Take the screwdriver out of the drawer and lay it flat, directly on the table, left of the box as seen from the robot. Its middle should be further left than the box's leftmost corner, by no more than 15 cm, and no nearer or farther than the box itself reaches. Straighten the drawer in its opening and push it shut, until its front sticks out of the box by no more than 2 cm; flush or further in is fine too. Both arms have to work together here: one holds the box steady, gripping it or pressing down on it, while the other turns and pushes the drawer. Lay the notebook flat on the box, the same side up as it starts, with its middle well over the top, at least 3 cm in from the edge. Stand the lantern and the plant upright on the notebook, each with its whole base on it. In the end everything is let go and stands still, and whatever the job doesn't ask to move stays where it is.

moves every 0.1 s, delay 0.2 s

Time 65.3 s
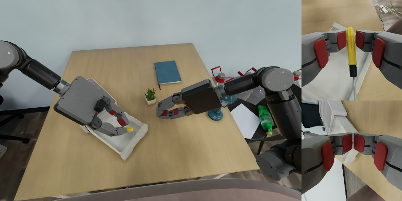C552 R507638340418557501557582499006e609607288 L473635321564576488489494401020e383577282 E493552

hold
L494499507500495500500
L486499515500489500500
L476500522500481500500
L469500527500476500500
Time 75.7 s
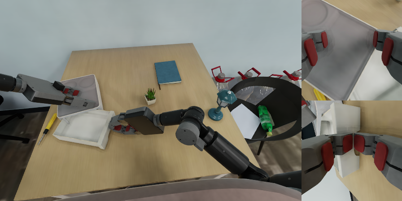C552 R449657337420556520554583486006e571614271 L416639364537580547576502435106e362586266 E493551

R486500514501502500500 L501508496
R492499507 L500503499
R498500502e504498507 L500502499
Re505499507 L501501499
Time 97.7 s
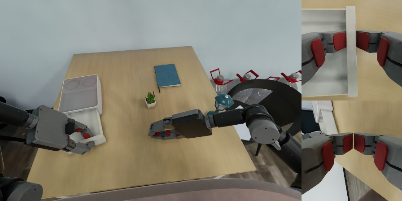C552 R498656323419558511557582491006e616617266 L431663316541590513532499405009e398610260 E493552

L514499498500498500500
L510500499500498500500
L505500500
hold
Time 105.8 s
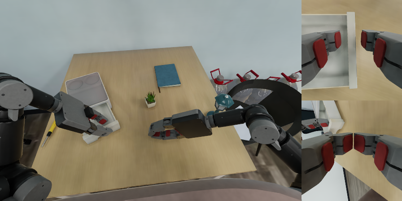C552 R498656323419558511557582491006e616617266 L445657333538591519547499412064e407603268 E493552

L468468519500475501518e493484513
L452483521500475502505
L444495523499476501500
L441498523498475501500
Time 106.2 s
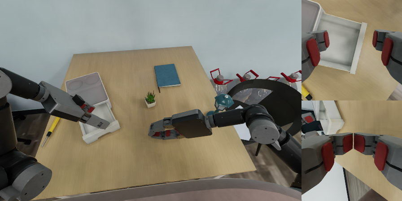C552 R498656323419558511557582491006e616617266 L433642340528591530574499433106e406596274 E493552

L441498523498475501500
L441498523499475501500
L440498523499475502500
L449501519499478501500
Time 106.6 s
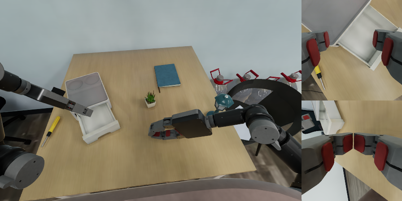C552 R498656323419558511557582491006e616617266 L411642349516592535592498461106e401593276 E493552

L458502516499481501500
L473507510499489501500
L486512505500495500500
L494515502
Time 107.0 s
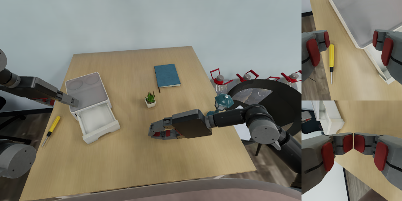C552 R498656323419558511557582491006e616617266 L391643358503593537600500492106e396590278 E493552

L498516500
L499509499
L499502499
hold
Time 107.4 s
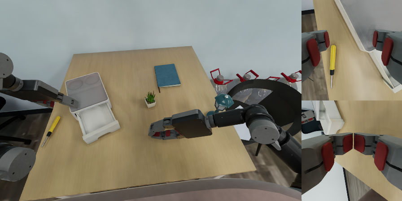C552 R498656323419558511557582491006e616617266 L388648359502593537600499495106e395592277 E493552

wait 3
L499501499
L499503498
L499504497
L498505497
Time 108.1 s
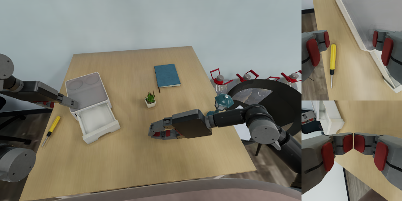C552 R498656323419558511557582491006e616617266 L388650358502593536600500495106e394593276 E493552

L499504498
L500503499
hold
L500500500
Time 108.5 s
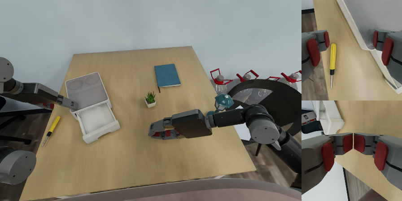C552 R498656323419558511557582492006e616617266 L387650358502593537600499495106e394594275 E493552

L502499496
L505499492499499500500
L507500489499497500500
L507500488500497500500
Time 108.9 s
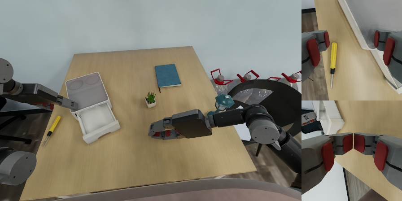C552 R498656323419558511557582491006e616617266 L387651357502593537600499497106e395595275 E493552

L505501493
L505502493500498500500
L507501489500497500500
L506500492
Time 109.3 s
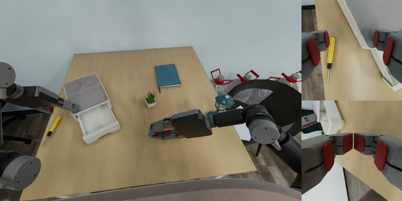C552 R498656323419558511557582491006e616617266 L389651353500593537600499501106e398597273 E493552

L510504486499498501500e511507495
L509502488500496500500
L506501493
L505501493499499500500
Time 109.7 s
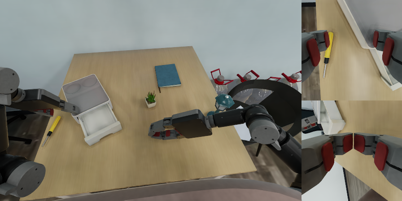C552 R498656323419558511557582491006e616617266 L391650349498593537600500506106e401599272 E493552

L506500492499498501500
L507500492500498501500
L506500493500498500500
L505500493
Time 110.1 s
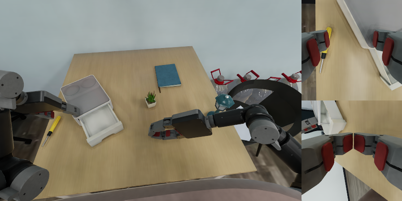C552 R498656323419558511557582491006e616617266 L393650346496593537599500511106e404601270 E493552

L505500494500499500500
L505501495
L503501496e495502498
L503501496499499500500e493502499
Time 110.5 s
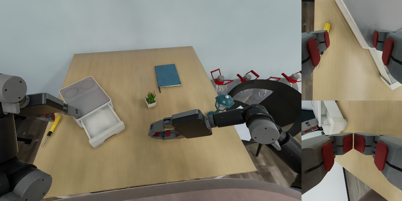C552 R498656323419558511557582491006e616617266 L395650343495593537599499513106e407602269 E493552

L502500496
L503499496
L503500496
L502500497500499500500
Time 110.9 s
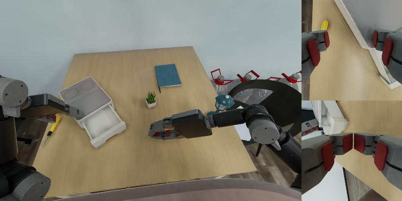C552 R499657324419558512557582491006e616618265 L398651344496593537599499514106e406604271 E493552

L502500497
L502500497
L502500498
L501500499
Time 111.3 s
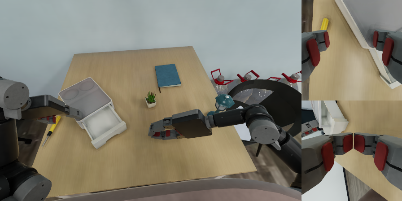C552 R499657324419558512557582491006e616618265 L399651343495593536599499515106e407604271 E493552

L501500498e494501499
L502499497e494501499
L501499498500499501500
L501500498
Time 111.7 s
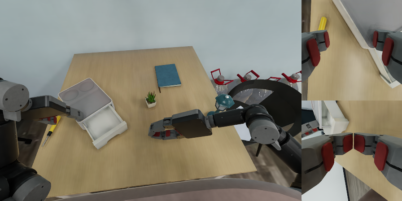C552 R499657324419558512557582491006e616618265 L400651342496593536599499514106e407604270 E493552

L502501498
L502501498
L502500498
L502499498
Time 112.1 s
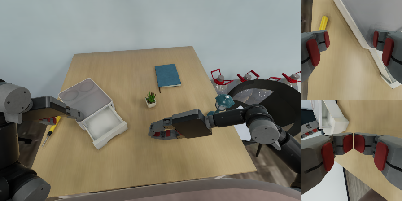C552 R499657324419558512557582491006e616618265 L400651342494593537599500516106e407605270 E493552

L502499497500499500500
hold
Le495500500
Le494500501
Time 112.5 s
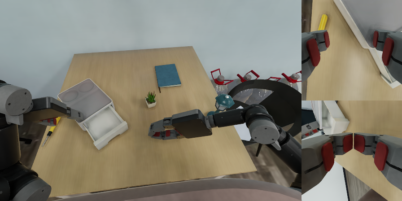C552 R499657324419558512557582491006e616618265 L400651341494593536599500517106e407605270 E493552

hold
hold
L500501500
hold
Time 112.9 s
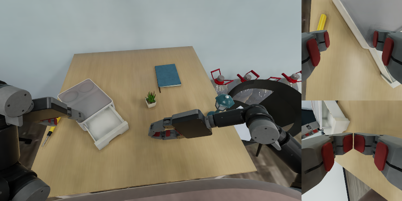C552 R499657324419558512557582491006e616618265 L401651341495593536599499516106e407605270 E493552

hold
L500499500
hold
R491501496 L499489502
R482502491500501500500 L498480503
R471503485500503501500 L500482510502505499500
R463504480500503501500 L504487514503510499500
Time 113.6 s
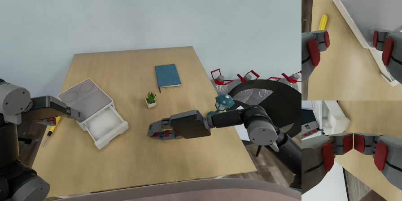C552 R496658323419558513557582490006e612620263 L400647341494593536599500516106e405603272 E493552

R460505478500502500500 L508493520504516499500
R461505480500503500500 L512498526506522498500
R469508487 L513499527507524498500
R478512492 L514499528507524498500
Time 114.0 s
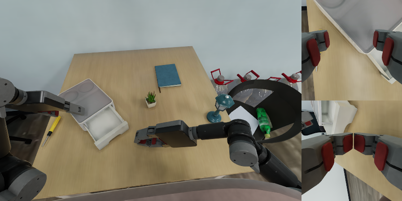C552 R479660315420558518556582488006e600624256 L405644350507591542599497490106e400601274 E493552

R486513498 L513499528506524498500
R489513500e486500491 L512499528506524498500
R494507501e487500491 L510499526506522497500
L510501522505520497500
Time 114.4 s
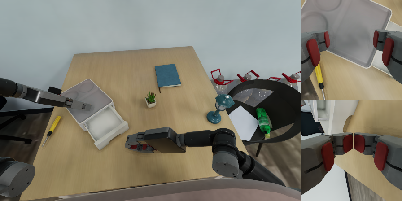C552 R471665312420558517556582489006e593624252 L411643360526585545588498453106e390598271 E493552

L505504515504513499500
L502506509502507499500
L502511504500503500500
L501513502
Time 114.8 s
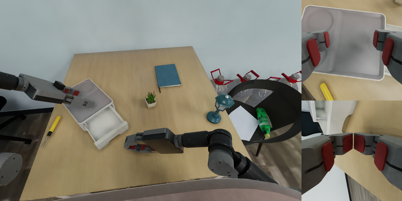C552 R470665312420557517556582488006e591624251 L414645366537582544576500435106e384594273 E493551

Re495500495 L501508500
Re495500495
hold
hold
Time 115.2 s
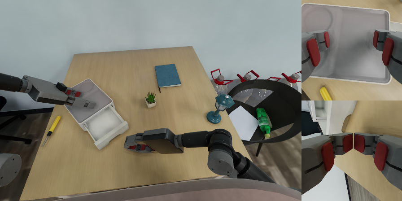C552 R470665312420557517556582488006e590624250 L413648368538582544576500434106e383595272 E493552

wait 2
L500501500
L500503500
L500502500
hold
L503500496
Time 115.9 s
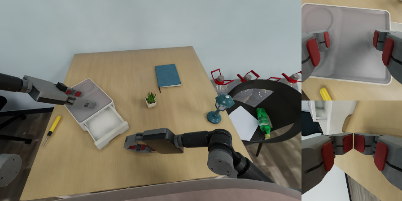C552 R470665312420557517556582488006e589624250 L414648368538581544576501434106e383595272 E493552

L506500494
L505501495
L504501496
L505501495
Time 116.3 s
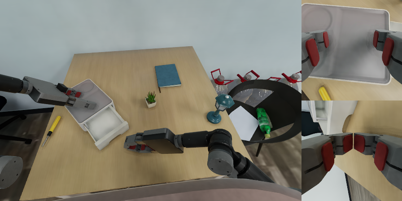C552 R470665312420557517556582488006e589624250 L414648367537582544576501435106e384596271 E493552

L505501495
L505500496
L503500497
L503501497
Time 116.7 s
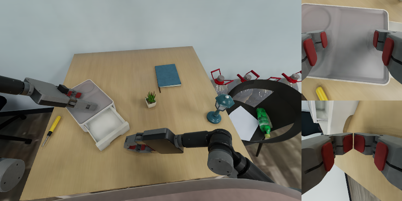C552 R470665312420557517556582488006e589624250 L416649365537582544576501435106e385598270 E493552

L504501497
L503500497
L503500497
L503501497
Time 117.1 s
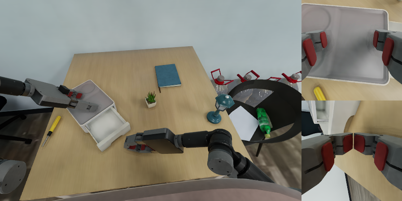C552 R471666314420557518556582488006e590625250 L419649367538581544575501434106e386599272 E493552

L503500497
L502500497
L502500499
L502500499
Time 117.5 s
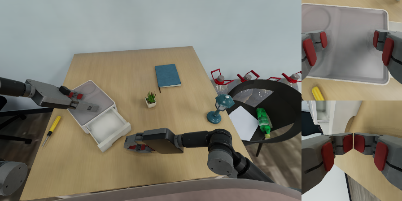C552 R471666314420557518556582488006e589625250 L420649366538581544575501434106e387600272 E493552

L502500498
L502501498
L502501498
L502501497
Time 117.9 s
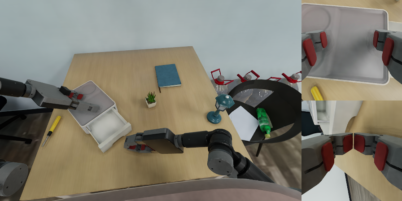C552 R471666314420557518556582488006e589625250 L420649365538582544575501434106e387601272 E493552

L502500498
L502500498
L502500498
L503500498
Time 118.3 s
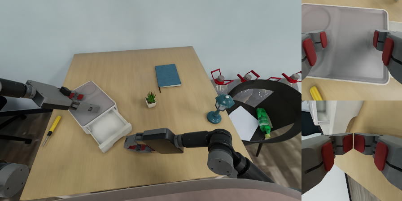C552 R471666314420557518556582488006e589625250 L421649364538581544575501434106e388601271 E493552

L502501498
hold
hold
hold
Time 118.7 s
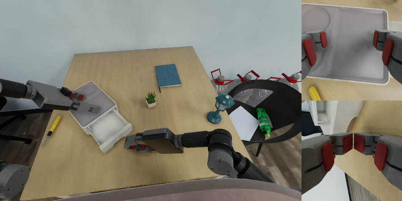C552 R471666314420557518556582488006e589625250 L422649364538581544575501434106e388602271 E493552

L500500500
hold
L500500499
L500499499
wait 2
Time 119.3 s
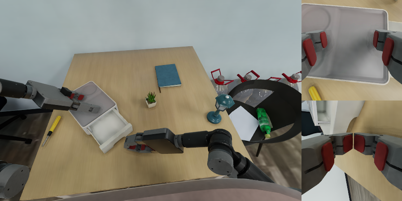C552 R471666314420557518556582488006e589625250 L422649364538582544575501433106e388602271 E493552

L501501500
R496500507
R490500513
R489499514
R490499513
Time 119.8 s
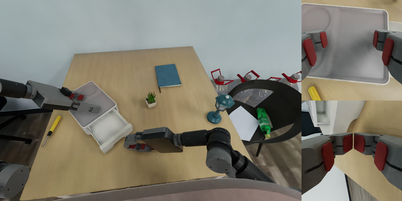C552 R469666314420558517556582488006e588624251 L420648362537582544576501435106e388601269 E493552

R491499511
R491499510
R489499512
R487499513
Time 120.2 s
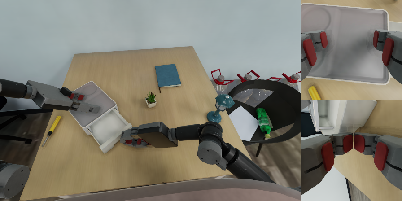C552 R465666320420558517556582488006e584622257 L420648362537582544576501435106e388601269 E493551

R484499516
R482499519
R481498520e491487527
R481499520e492485528
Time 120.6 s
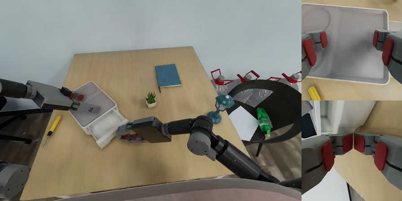C552 R458666326420558517556582488006e579618264 L420648362537582544576501435106e388601269 E493551

R482500521
R482500519
R482499520
R481499520e488475528
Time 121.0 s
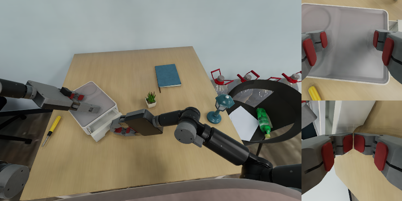C552 R449666335420558517556582488006e575612275 L420648362537582544576501435106e388601269 E493551

R484498517e492476526
R489500514
R494500507
R499500502 L500501499
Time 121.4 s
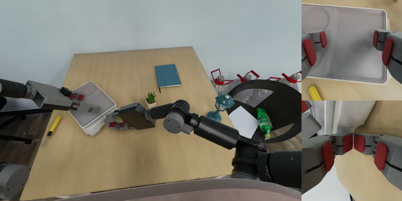C552 R442666342420557516556582488006e570604283 L420648362537582544576501435106e388601268 E493551

hold
hold
hold
L501500499
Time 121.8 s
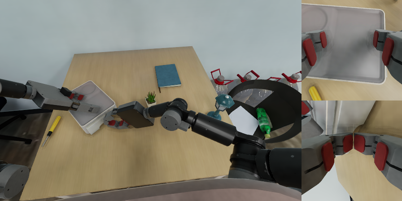C552 R442666343420557517556582488006e570603284 L420648362537581545576501435106e388601268 E493551

R506497495 L501501499
R512495489
R515496486 L502500498
R515496486e520513494 L505500497
R514497488e518510495 L506500497
R514498489 L506501496
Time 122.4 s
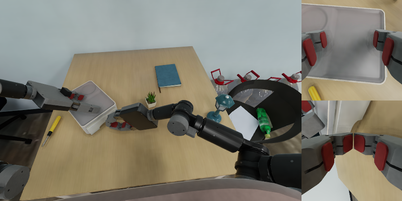C552 R446663338420557517556582488006e574608280 L421648361537581545576501435106e388601268 E493551

R507499493 L506501496
R502500498 L506501496
L506501496
L506501496
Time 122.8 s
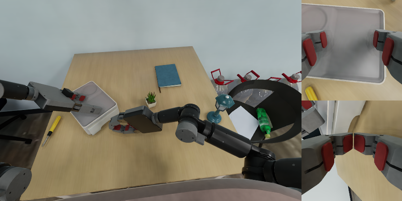C552 R450662335420557517556582489006e579611278 L423648360537581545576501435106e389602268 E493551

L504501498
L501501499
hold
hold
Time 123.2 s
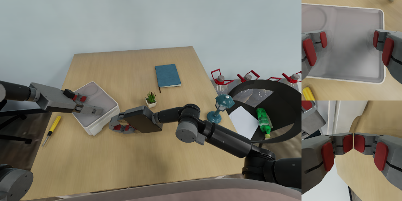C552 R450662335420557517556582489006e580612278 L425648359537581545576501434106e390603268 E493551

R508492495 L501492499
R516485489 L501483499
R523474501501503502500 L501472501
R529465515502506503500 L500464502
R527464531503508503500e504504493 L500467502
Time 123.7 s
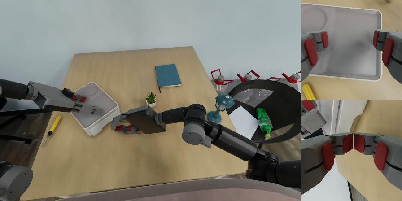C552 R457656333419556518555583488006e583614276 L425643357537582543576500435106e390600270 E493551

R522464542503510503500e496500497 L500473502
R521464544502511504500 L500485501
R522464544503511504500 L500495501
R526467545504511503500
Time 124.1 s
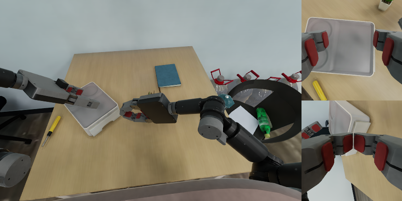C552 R467640349420551532549586484006e586615275 L425632358537582543576500435106e390594275 E493552

R529469545503511503500
R532473544503511502500
R534474543503511500500
R537477542503512500500
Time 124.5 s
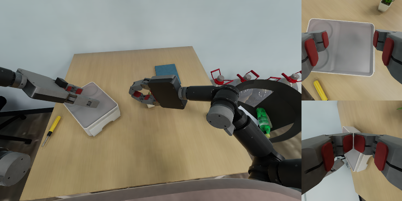C552 R479628366424547546542588480006e587613278 L425632358537582543576500435106e390593275 E493552

R539478542503512500500
R542482540502511500500
R544482540503511500500
R546484538502512499500e499496504
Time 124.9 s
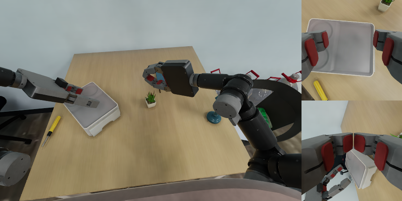C552 R498618386435544562538589476006e588611281 L425632358537582543576500435106e390593275 E493552

R547486536501512499500e497494506
R548487534502512499500
R551489532502512498500
R552491529501511499500
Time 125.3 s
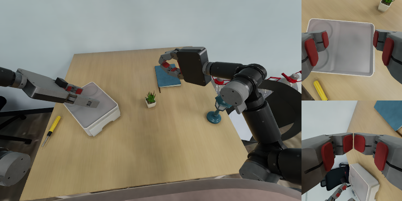C552 R516612400446543572535590472006e589609284 L425632358537582543576500435106e390593275 E493552

R553492528501511499500
R555495526500512498500
R556496524500512498500
R557497522500512497500
